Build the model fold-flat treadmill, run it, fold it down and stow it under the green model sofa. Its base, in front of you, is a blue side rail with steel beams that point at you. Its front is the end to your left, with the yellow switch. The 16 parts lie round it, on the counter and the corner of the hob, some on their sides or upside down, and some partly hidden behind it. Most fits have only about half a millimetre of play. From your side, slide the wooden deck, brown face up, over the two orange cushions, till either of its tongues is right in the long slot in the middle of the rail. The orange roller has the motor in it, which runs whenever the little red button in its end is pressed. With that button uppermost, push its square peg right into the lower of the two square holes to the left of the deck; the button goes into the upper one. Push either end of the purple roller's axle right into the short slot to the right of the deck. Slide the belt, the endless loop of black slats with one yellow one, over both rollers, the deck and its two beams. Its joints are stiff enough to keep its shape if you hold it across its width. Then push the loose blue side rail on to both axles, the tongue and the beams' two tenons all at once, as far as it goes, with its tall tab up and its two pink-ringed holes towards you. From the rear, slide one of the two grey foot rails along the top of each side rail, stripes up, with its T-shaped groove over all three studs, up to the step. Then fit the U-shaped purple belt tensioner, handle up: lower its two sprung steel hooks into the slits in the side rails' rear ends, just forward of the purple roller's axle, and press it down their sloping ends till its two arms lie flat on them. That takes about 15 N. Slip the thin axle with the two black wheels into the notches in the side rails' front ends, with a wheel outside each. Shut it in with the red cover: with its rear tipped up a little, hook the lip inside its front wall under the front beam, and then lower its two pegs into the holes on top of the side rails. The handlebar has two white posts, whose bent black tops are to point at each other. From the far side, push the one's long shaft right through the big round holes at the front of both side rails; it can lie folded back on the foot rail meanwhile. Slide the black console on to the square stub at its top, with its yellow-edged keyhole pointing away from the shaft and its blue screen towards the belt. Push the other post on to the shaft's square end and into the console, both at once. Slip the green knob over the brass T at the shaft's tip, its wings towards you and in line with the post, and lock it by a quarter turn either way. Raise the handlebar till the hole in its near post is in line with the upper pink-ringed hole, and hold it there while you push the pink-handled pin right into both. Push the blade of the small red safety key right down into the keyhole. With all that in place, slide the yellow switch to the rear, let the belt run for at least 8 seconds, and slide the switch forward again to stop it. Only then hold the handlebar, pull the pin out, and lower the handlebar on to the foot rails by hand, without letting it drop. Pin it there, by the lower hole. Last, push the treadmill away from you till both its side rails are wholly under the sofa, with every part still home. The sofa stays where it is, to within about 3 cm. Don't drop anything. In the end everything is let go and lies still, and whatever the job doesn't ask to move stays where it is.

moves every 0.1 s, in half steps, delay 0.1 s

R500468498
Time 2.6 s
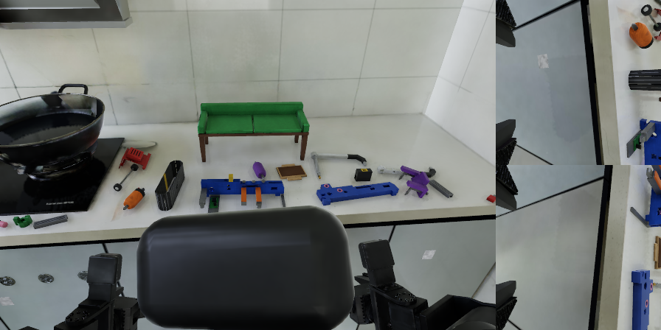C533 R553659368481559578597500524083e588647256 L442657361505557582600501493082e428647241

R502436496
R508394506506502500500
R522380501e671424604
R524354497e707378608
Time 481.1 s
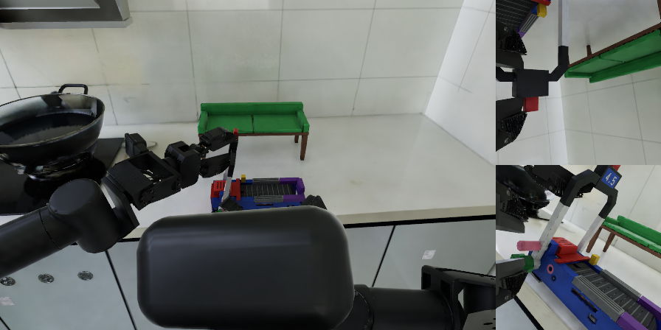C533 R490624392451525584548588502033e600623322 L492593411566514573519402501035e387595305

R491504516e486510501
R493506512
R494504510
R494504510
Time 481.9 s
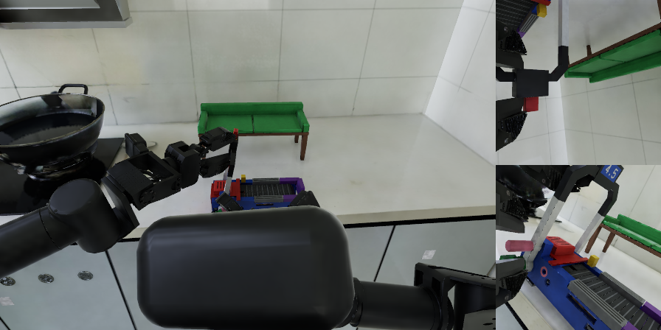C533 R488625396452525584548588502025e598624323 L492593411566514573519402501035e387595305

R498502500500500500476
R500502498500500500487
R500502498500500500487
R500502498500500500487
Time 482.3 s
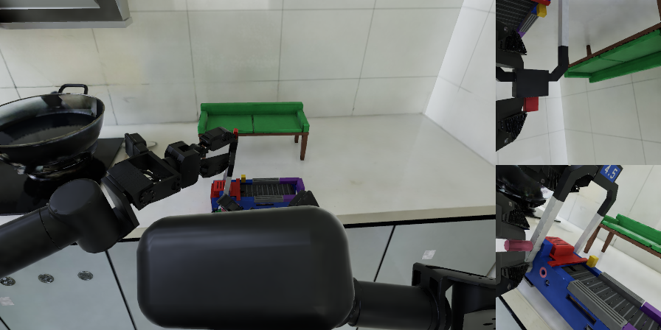C533 R488625396452524584548588502014e597624323 L492593411566514574519402501035e387595305

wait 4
R499500488
R499500478
R499502472
R497502470
R497502472
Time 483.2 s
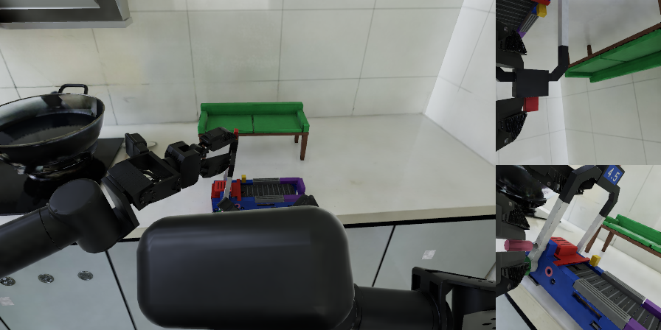C533 R488625392453524585548588502014e597625322 L492593411567514573519402501035e387595305

R497502476
R497502480
R499500488
R501500488
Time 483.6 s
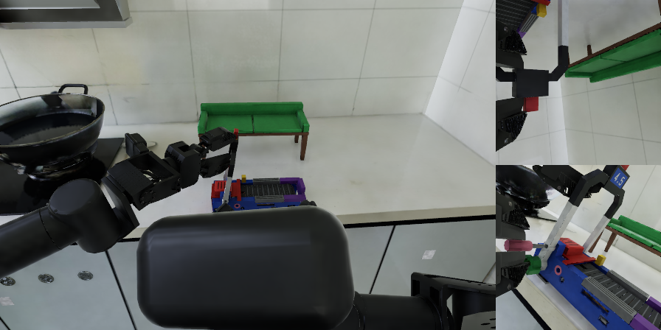C533 R488625388452524584548588501014e597626321 L492593411567514573519402501035e387595305

R501500486
R499502486
R499502486
R498500490
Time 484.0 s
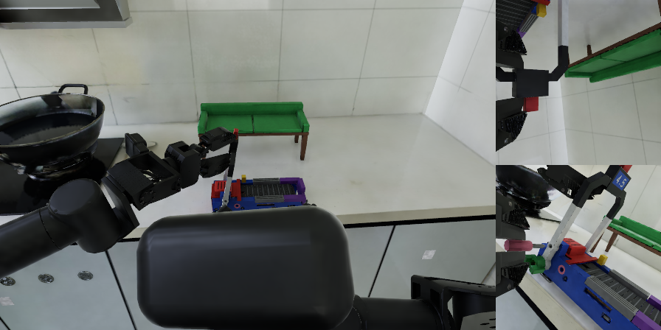C533 R488625386453524585548588502014e597627320 L492593411567514573519402501035e387595305

R498500494
Re502506492
hold
hold
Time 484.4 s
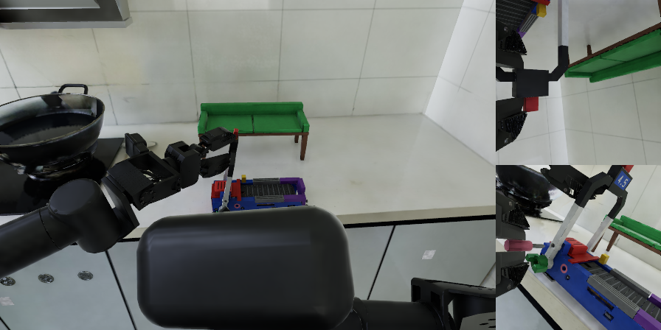C533 R488625385452525584548588501015e597627320 L492593411567514573519402501036e387595305

hold
hold
hold
hold
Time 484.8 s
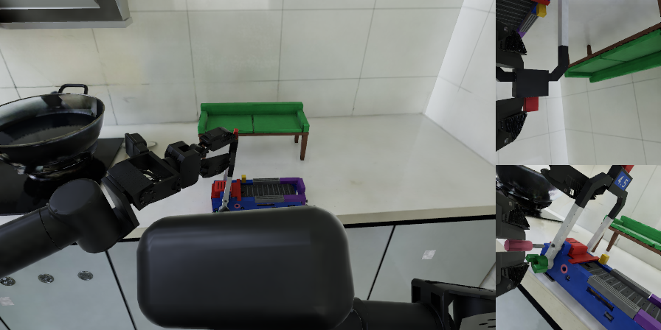C533 R488625385452525584548588501015e598628319 L492593411567514573519402501036e388594307

hold
R504504500 L522506501499500516490
R510508498 L544510502498500532490
R514512499 L556516503498502536490
R512512499 L554518503498502538490
R512514499 L552522503500500538490
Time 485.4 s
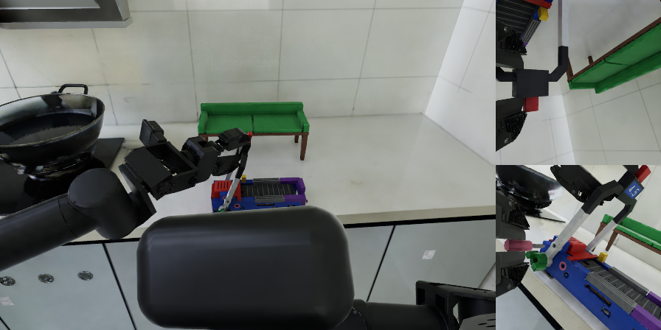C533 R490626385452524584548588502015e599627318 L501596412561531573542409503036e393591314

R512514499 L552524503500500538490
R512514499 L550528502498502538490
R512512499 L548530504498502538490
R512514499500498500490 L544534504498500538490
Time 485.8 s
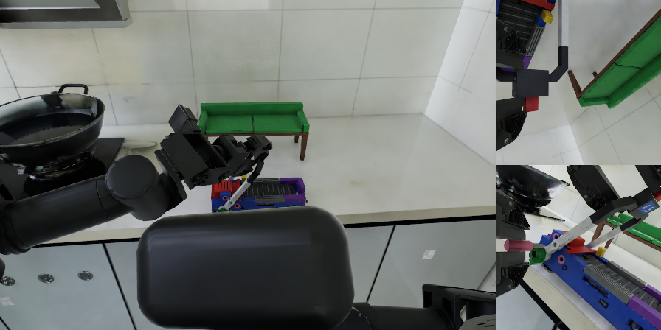C533 R492628385452524584548588502015e602627316 L511602412551547572565424504035e404585325

R512514499 L542538502500500538490
R514514499 L540540502500502540490
R512512497 L538542504498502540490
R512512499 L532544504498500538490
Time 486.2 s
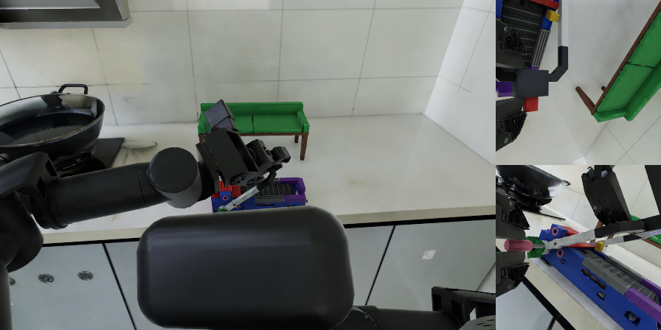C533 R494629385451524584548588503015e605626315 L518609412538559572581442505035e414580332

R512512499 L526540503500500534490
R510510498 L518528501501502524490
R504508502 L512522503499502520490
R500504506 L510520502499500518490
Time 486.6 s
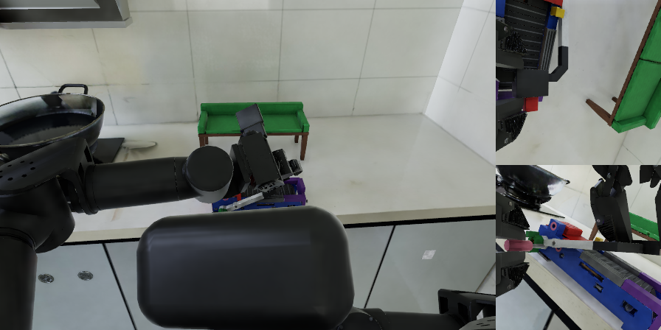C533 R496631385451524584547588503015e606625314 L523617413524567571592462505035e426576337

R502502508 L510520502499500516490
R502500508 L508518502501500514490
R502500506 L506512502502502510490
R502502506 L504510500500502510490
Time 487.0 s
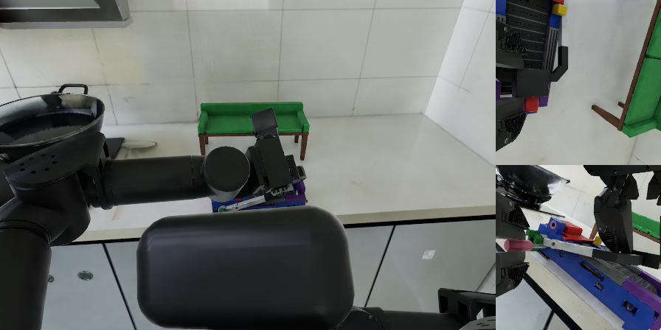C533 R496631386451524584547588502015e606625314 L524621413517569570596471505035e432574339

R502500504 L504508502500500510490
L504508502502500508490
L504510502502500508490
L504508502500500508490
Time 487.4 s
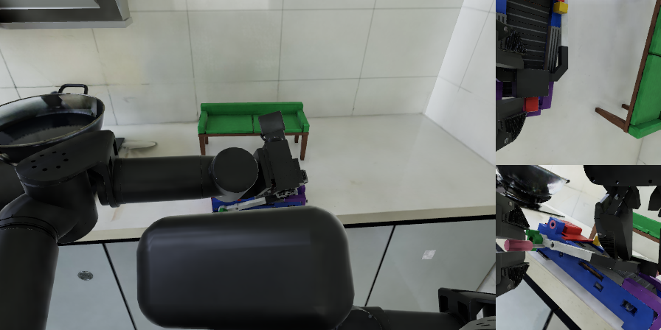C533 R496631386451524584547588502015e606625314 L525623413513570570597476505035e434574339

hold
hold
hold
hold
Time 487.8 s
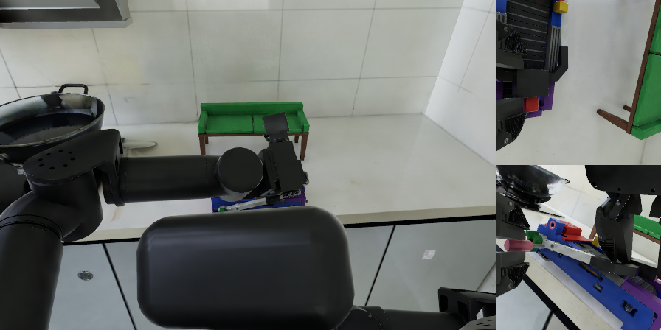C533 R496631386451524584547588502015e606625314 L525623413511570570598479506036e436573339

L502502500
L502504500500502504490
L502504500
hold
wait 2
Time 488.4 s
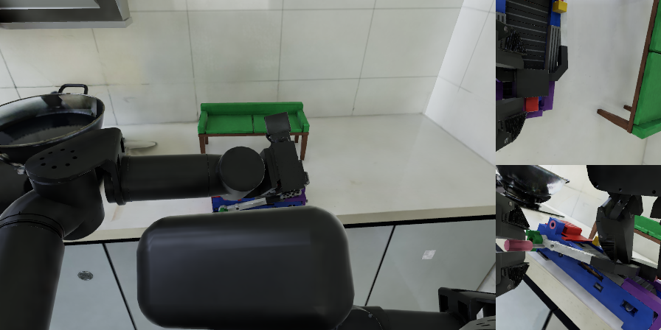C533 R496631386451524584548588502015e606625314 L525624413511570570598480505036e437573339

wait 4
L500504498500500500521
L500504498500500500521
L502502498500500500518
L502500498500500500509
hold
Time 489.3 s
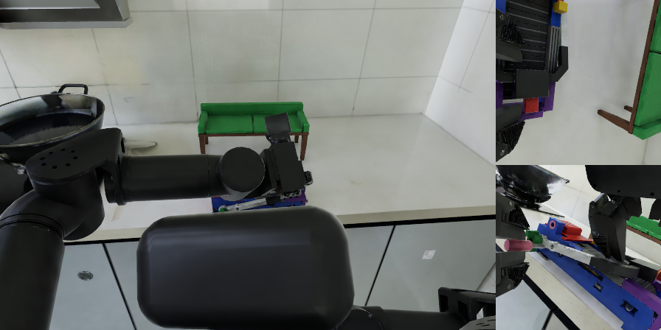C533 R496631386451524584548588502015e606625314 L525624413510570570598480505054e437573339

hold
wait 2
L499490488
L497478478
L496464468
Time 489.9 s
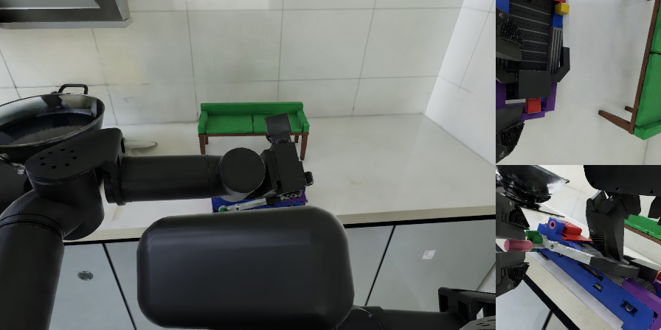C533 R496631386451524584548588502015e606625314 L525623411510571570598481505055e436572339

L492454462
L497468474
L500486490e494482496
Le498486498
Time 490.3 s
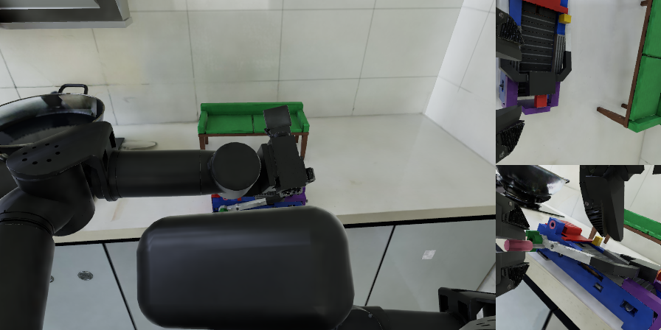C533 R496631386451524584548588502015e606625314 L524617406510570570598480505055e434570339

hold
hold
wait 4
R500500506
R500500510
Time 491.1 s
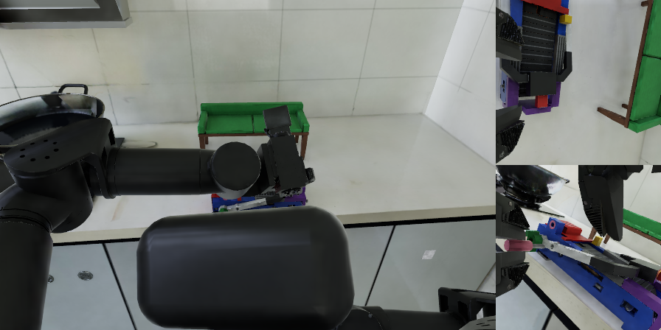C533 R496631386451524584548588502015e606625314 L524617406510570570598480505055e434568338

R500498510
R500498510
R499500512
R499498512
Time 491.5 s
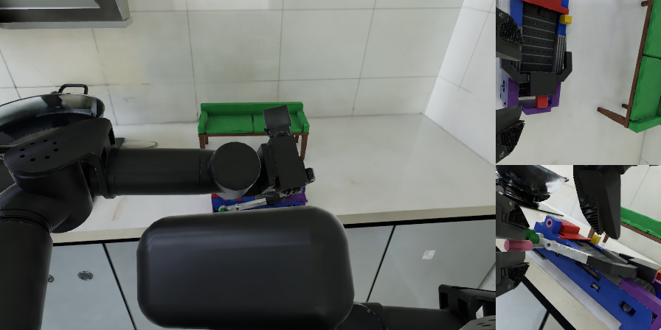C533 R496632389451524584548588502015e606624315 L524617406510570570598480505055e434568338

R500498506
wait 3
R498498500
R496498500
hold
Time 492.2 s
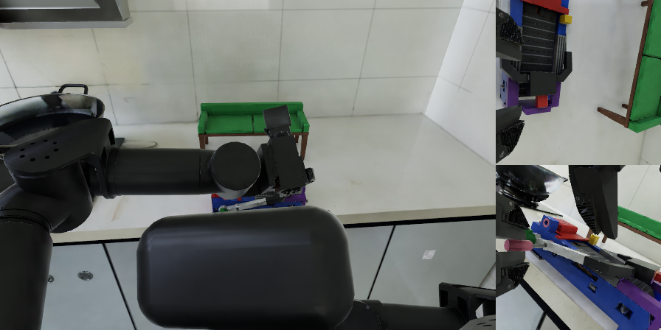C533 R496631389451524584548588502015e606624315 L524617406510570570598480505055e434568338

hold
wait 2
R500500506
R502500510
R502500510
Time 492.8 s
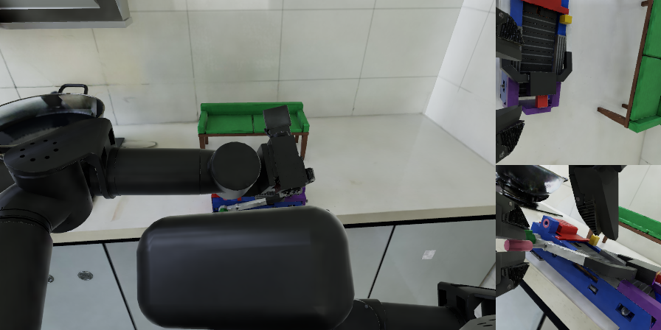C533 R496631390451524584548588502015e606624316 L524617406510570570598480505055e434568338

R500500510
R499500512
R500498510
R502500510
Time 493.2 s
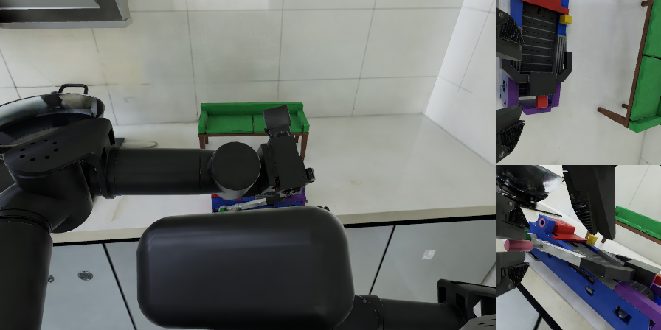C533 R496631392451524584548588502015e606624316 L524617406510570570598480505055e434568338

R501500512
R500500510
R500500510
R501500512
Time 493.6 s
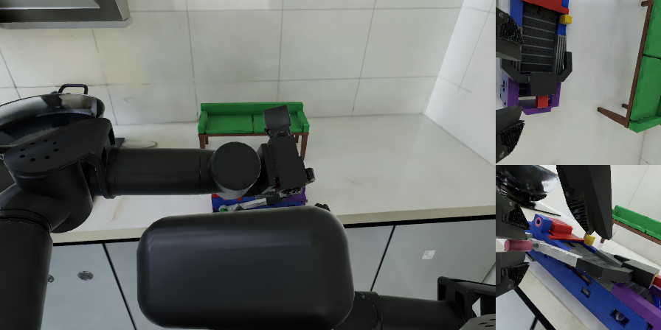C533 R496631394451524584548588502015e605623317 L524617406510570570598480505055e434568338

R502500510
R502500510
R501500512
R501500512
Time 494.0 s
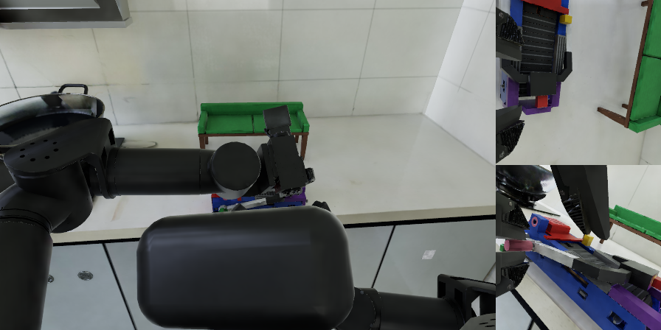C533 R495631396451524584548588502015e605623317 L524617406510570570598480505055e434568338

R502500506
hold
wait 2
R502500502500502500514
R502500502500502500513
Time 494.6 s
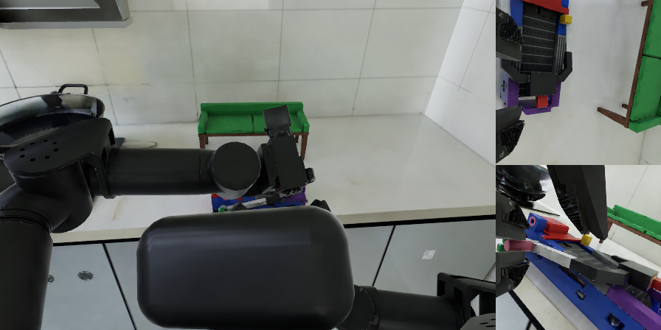C533 R495631397451524584548588502015e605623318 L524617406510570570598480505055e434568338

R502500502500502500511
R500500500500500500505
hold
hold
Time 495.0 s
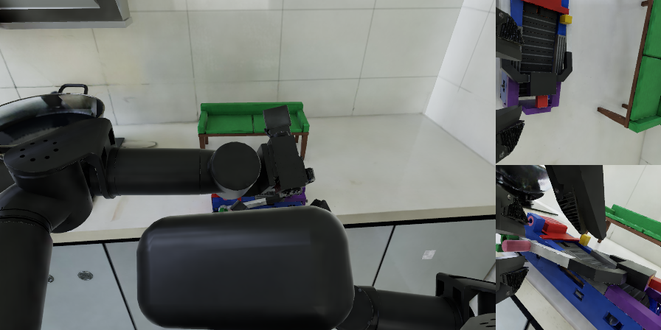C533 R496631397452524584548588502026e605623318 L524617406510570570598480505055e434568338

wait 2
R507498486
R513494473
R518494461 L481484485500506502500
R518494457 L461468468500512504500
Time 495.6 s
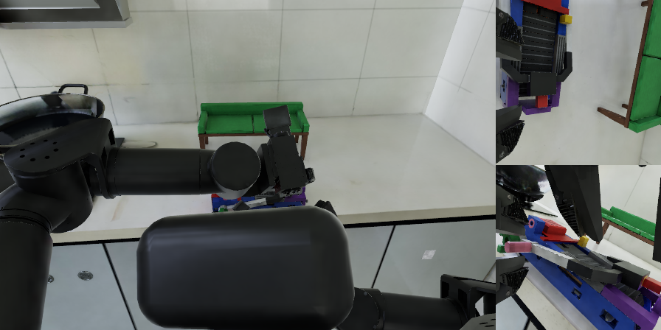C533 R498629393452523585548588503026e607622316 L522617405511571570598481504055e431567337

R516494461 L458460468500512504500e445454475
R509498472498498492500 L451468474500512504500e441454469
R505502484501498482500 L437476479502512506500
R504496490503498476500 L427480480500512508500
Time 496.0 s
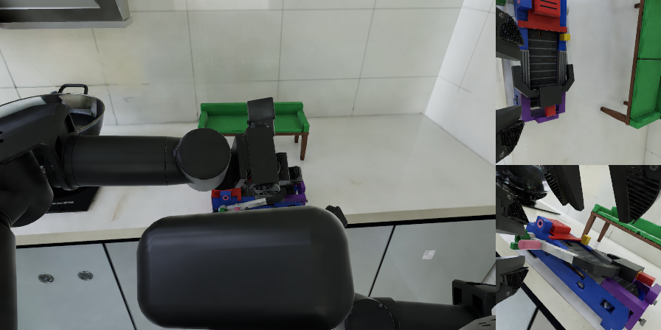C533 R501629388453527584553585503026e610621314 L512610399515571569599484495055e420561332

R502496494501500486500 L457488488500508504500
R502496496503500486508e498500502 L456486492500506502500
R502500494503500480508e498498504 L445488485500510504500
R504496496503500478507 L426482488500508504500
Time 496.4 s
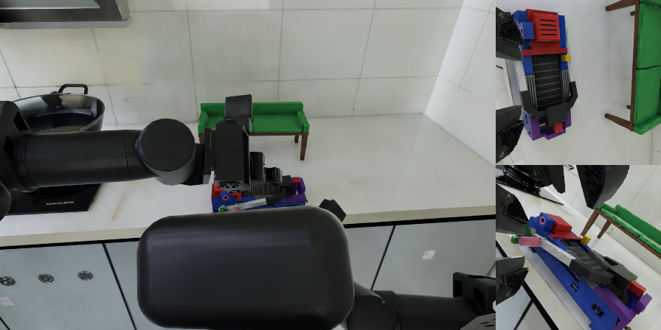C533 R503629388458532585565576504031e610619316 L501608396517572567599487488055e409559326

R500492498503498488500 L454488492
R502492498503498486505 L454490494500506502500
R506498498501500480505 L445492487500510504500
R506494498503500478500 L424486490502508504500
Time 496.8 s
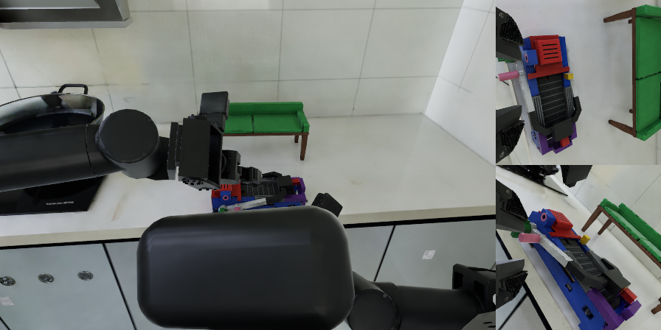C533 R504628388462536585574567504036e610617318 L490606394519573565598489483055e400559319

R500496498503500486500 L454490494
R500496498503500486505 L454490496500504502500
R504500498501500480500 L442492491500508504500
R508496500503500476500 L424488494500506504500
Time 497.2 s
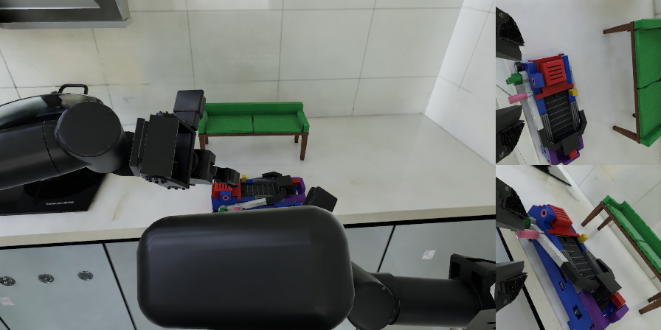C533 R505628388468539586582557505041e609614321 L479605392521574564597491478055e393559312

R502496498503498486500 L450490500
R502496498503498486505 L450490502502504502500
R506500498501500480500e492498510 L438492495502508504500
R506496502503500478500e489496513 L420488498502506504500
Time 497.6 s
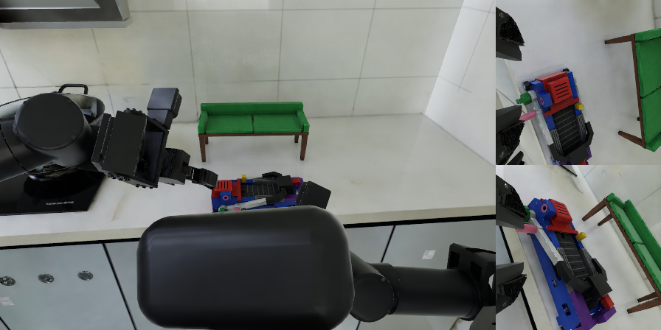C533 R507628388473541587589546506045e608612324 L468604390523575563596493473055e387560304

R502494502503500488500 L452490500
R506496504503500486505 L450490500500504502500
R506500502501500480500 L438492495500508504500
R508498504503500476500 L420488500502506504500
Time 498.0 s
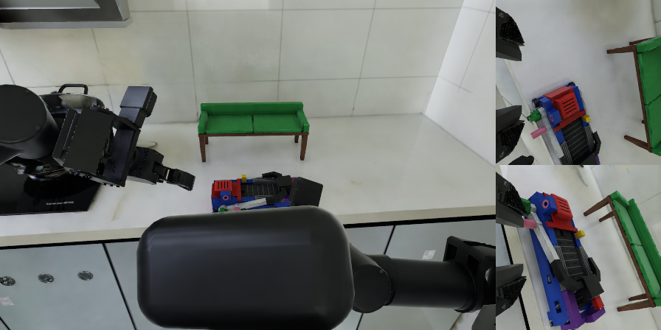C533 R508627389478543588594535506049e607611326 L456603389524575561595495468055e383561298

R504498502503500484500 L450492500
R504500504501500486500 L450492500500504504500
R506500504501500480500 L438492495500508506500
R508496506503502476500 L420488498502508504500
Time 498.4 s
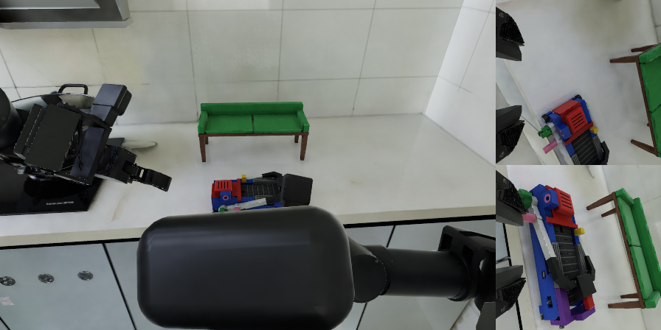C533 R509626390484544588597522506050e605606330 L445602388526576559593497463055e380563293

R502498502503500486500 L448490499
R504500502503502486500 L454492500502502502500
R506504502501502482500 L456492496500504504500
R508498506503502482500e445314557 L448492497
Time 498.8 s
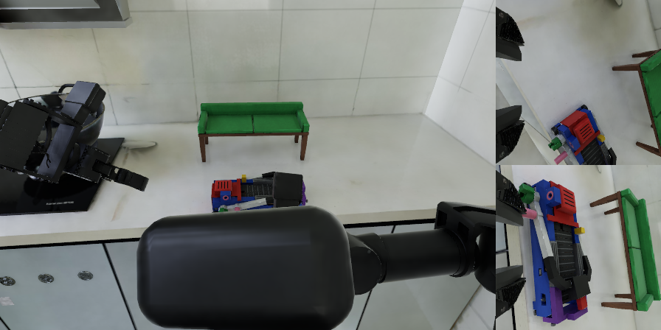C533 R509627390488546588599513507050e602591336 L435601386527577558591499459055e379564289

R510496506505502482500e446360535 L460492498500502502500
R514496507505502484500 L466494498
R508502502502500490500 L472494501
L480494501502500502500
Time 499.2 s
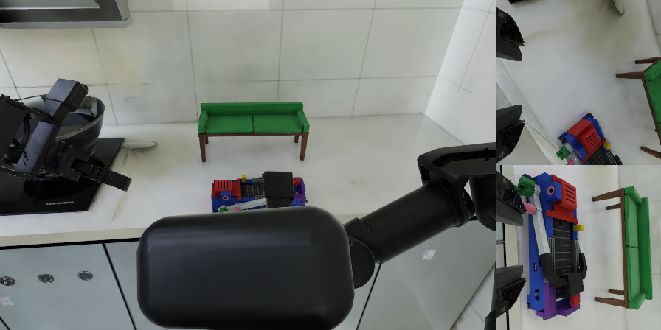C533 R511626391493544589600504507050e593568342 L429600386527577558591499458055e378564287

R506502504503502482500e449430510 L488496501
R508500508504502468500e415390510 L496498502
R508490510507500476500
R511496513505500484500 Le500490492
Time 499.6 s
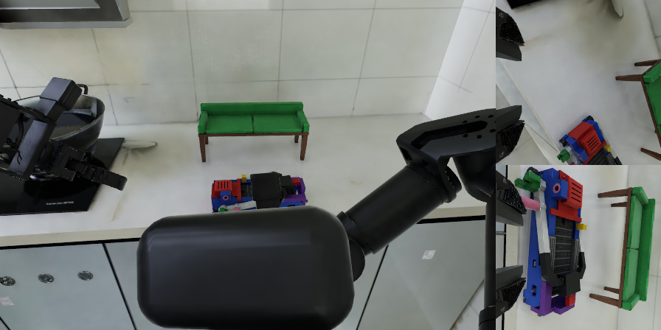C533 R511625392499543590599490506050e584557344 L428600386527577558591500458055e378564286

R510504510501502480500 Le500490492
R505502512503502478500e448452497 L494498500
R502496510505500484500e452454494 L496500500
R506498506502500492500
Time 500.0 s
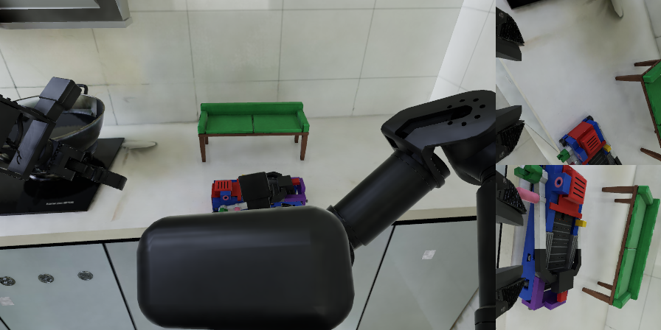C533 R512626394505542591597477505050e578551343 L428599386527577558591500458055e378563286

R504500504
hold
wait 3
R497508518
R494512536
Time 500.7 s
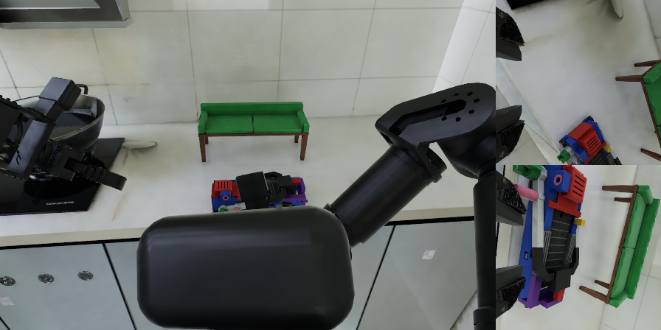C533 R512626395505542591597477505050e575549343 L427599386527577558591500458055e378563286

R496510538
R499506530e484486497
R499502530e484482495
R500496534
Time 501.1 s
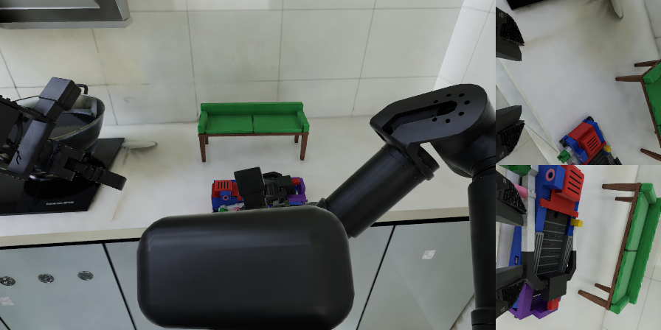C533 R511628402505542590597476506050e573549343 L427599386527577558591500458055e378563286

R500496548
R499496558
R499494566
R497494566
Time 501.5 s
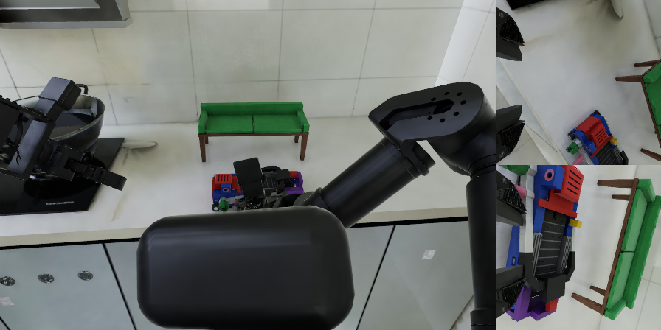C533 R511628412505542590597476506051e572548343 L427599386527577558591501458055e378563286

R495494568
R495496562
R498496540
R498496532e506518506
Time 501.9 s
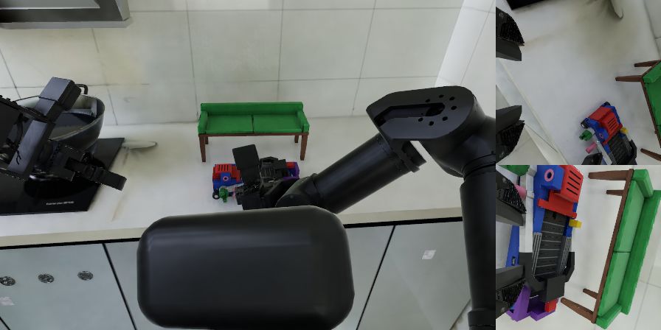C533 R510628423506542591597476505051e571550344 L427599386527577558591501458055e378563286

R498498532e508522508
R498496534
R499496528
R499496518
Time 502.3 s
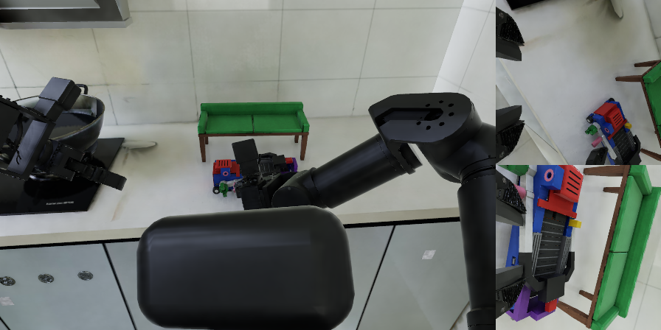C533 R509628429505542591597476505051e572553345 L427599386527577558591501458055e378563286

R499498514500502500500
R499498514e506516504
R499496516e510520506
R499498514
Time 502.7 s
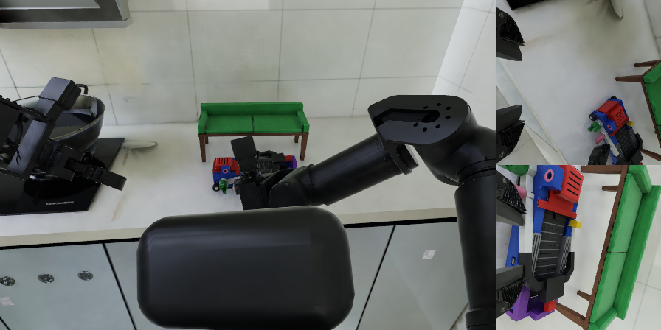C533 R509628431506542590597476505051e571554346 L427599386527577558591501458055e378563286

R499498514
R499498512
R502496508
R500498504
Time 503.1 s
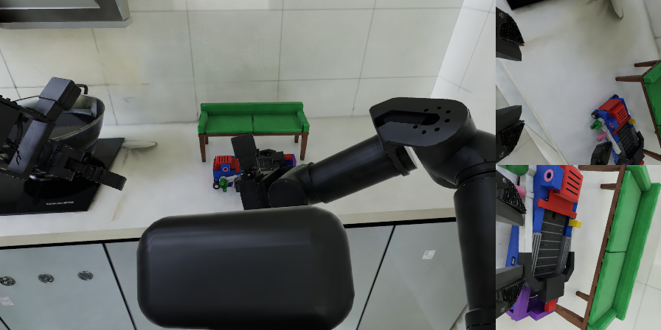C533 R509628433506542591597476505051e572555346 L427599386527577558591501458055e378563286

hold
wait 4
R501498514
R501498528
R500498546
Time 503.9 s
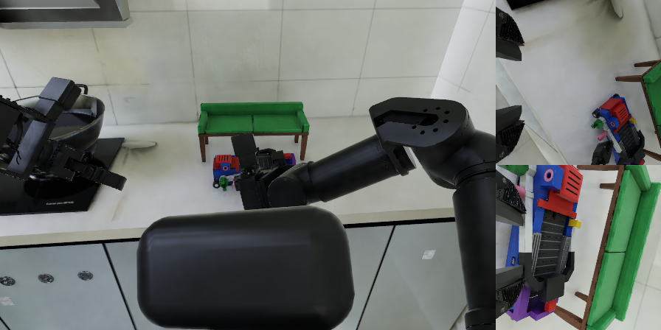C533 R509628436506542590597476505051e571556346 L427599386527577558591501458055e378563286

R499498556
R501496562e492534510
R501496564e491540512
R501498566
